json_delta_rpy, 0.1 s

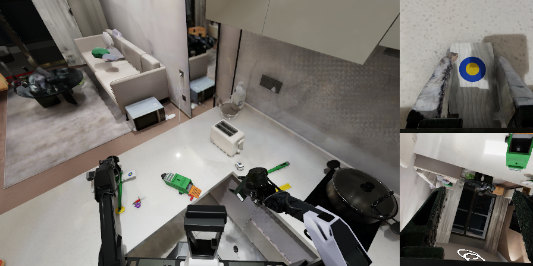R 328 -141 246, 59 45 -67, -73 65 -21, 65. L 394 650 15, -27 74 -62, 94 35 0, 44. Camera -50 2 966, 70 3 -72, 4 -100 0

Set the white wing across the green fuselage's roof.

{"left": {"position": {"x": 1.1, "y": -0.9, "z": 3.0}, "rotation": {"roll": 0.1, "pitch": 0.2, "yaw": 0.0}, "grip": 0.31}}
